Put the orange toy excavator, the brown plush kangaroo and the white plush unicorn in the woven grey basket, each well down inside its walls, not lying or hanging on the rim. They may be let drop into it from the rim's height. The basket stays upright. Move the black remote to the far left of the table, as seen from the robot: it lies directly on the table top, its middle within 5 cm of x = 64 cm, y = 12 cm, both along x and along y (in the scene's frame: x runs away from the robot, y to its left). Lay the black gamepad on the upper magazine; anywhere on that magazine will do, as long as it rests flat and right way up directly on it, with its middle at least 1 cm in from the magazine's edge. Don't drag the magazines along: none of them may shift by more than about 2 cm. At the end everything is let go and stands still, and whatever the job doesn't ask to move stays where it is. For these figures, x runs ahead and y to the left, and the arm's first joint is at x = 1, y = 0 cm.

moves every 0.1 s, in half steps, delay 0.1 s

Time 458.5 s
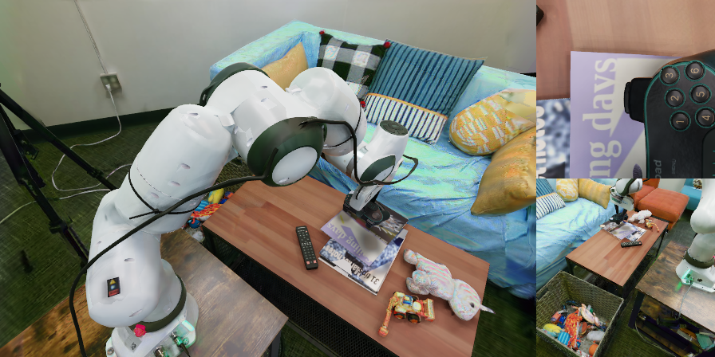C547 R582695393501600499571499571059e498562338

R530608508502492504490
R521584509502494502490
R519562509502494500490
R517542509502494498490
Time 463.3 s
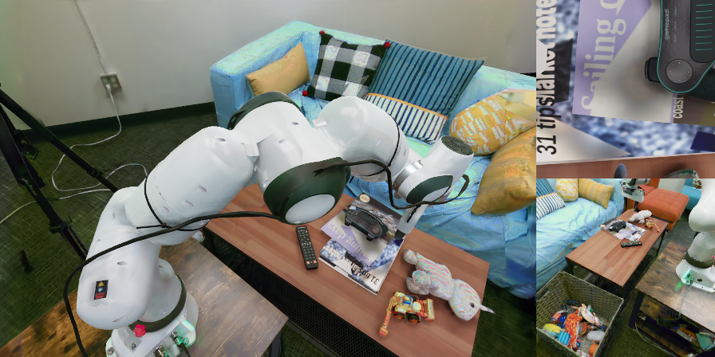C547 R607688369499600499567501574077e507570328

R608540437
R595536452
R585532459
R570526470
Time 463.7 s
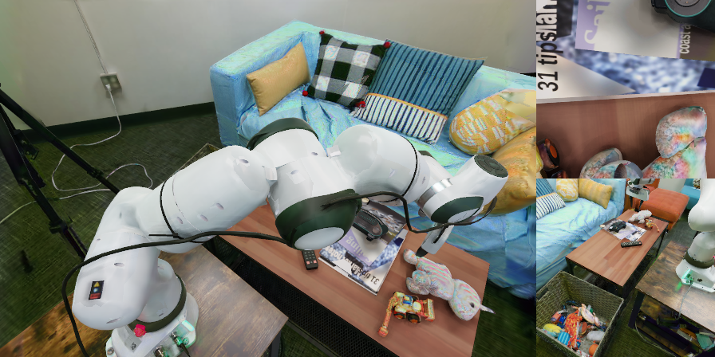C547 R619691357499600500566501575077e512578324

R559524480
R545522489
R534520498
R526518502
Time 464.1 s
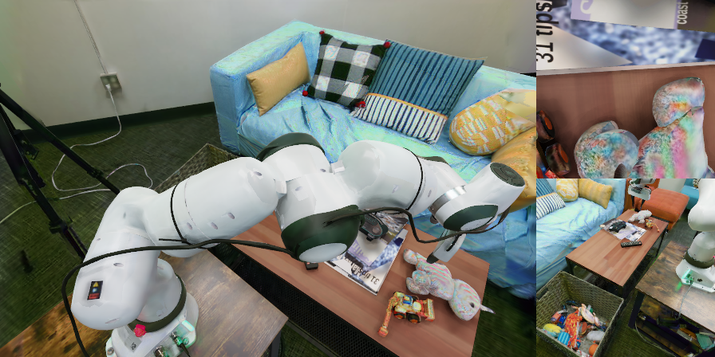C547 R625691354499600500566501575077e514584323

R520518501
R518516503
R518516503
R516514503
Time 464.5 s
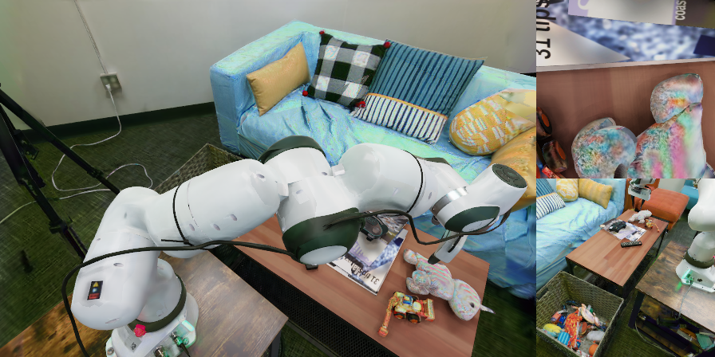C547 R626692354499600501566500575077e515586323

R516508501
R512502501
R508496498
R502494498
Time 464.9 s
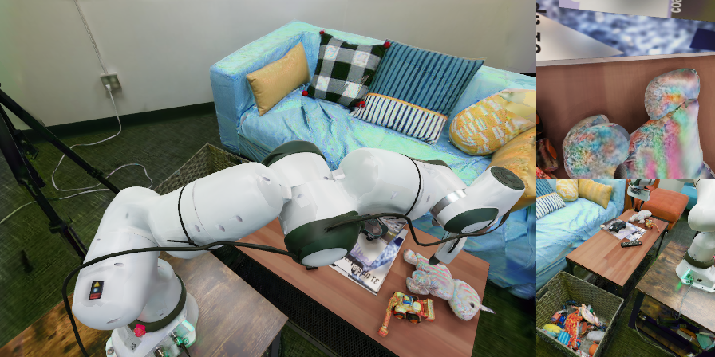C547 R627694354499600500566500575077e516589324

R498496498
R496498498
R496500498
R496500500
R496500500
R496500500
R496500500
R496500500
R496500500
R496500500
R487504513500498500500
R480506527
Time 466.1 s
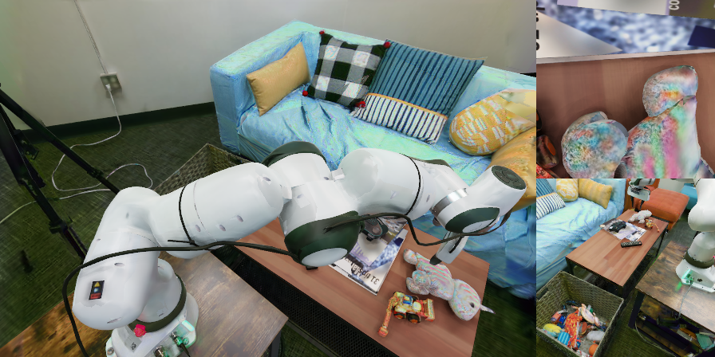C547 R628694354500600500567500575077e516590324

R473524540500494500500
R471540550500494498500
R480562539
R491582523
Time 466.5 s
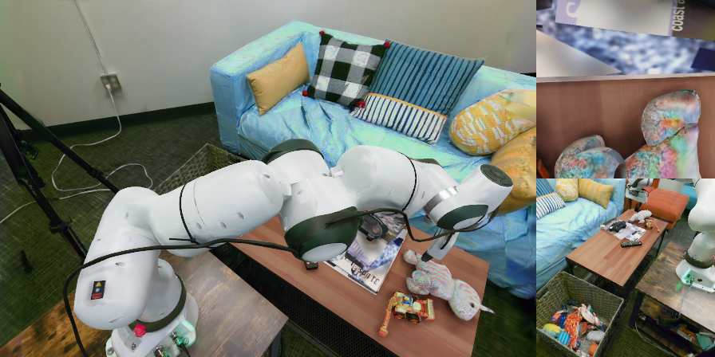C547 R623698359498600500564502577077e516590326

R504588506
R512592497500502494500
R518580497500502494500
R524566501498502492500
